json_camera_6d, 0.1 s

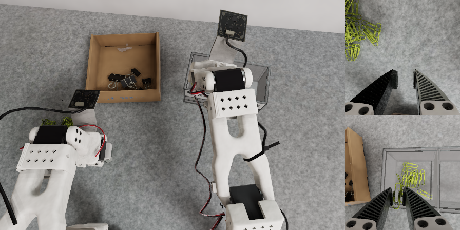R 68 -70 433, -3 -21 98, 98 21 7, 13. L -125 74 424, 3 32 95, 100 3 -4, 19. Camera 497, -3 -31 -95
{"right": {"position": [0.068, -0.070, 0.433], "rotation": [0.219, -0.956, -0.198, 0.975, 0.208, 0.074], "gripper": 0.013}, "left": {"position": [-0.125, 0.074, 0.424], "rotation": [0.038, -0.948, 0.315, 0.999, 0.026, -0.043], "gripper": 0.019}}

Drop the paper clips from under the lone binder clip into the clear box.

{"right": {"position": [0.071, -0.077, 0.463], "rotation": [0.222, -0.946, -0.236, 0.975, 0.207, 0.087], "gripper": 0.009}, "left": {"position": [-0.125, 0.074, 0.424], "rotation": [0.038, -0.948, 0.315, 0.999, 0.026, -0.043], "gripper": 0.019}}
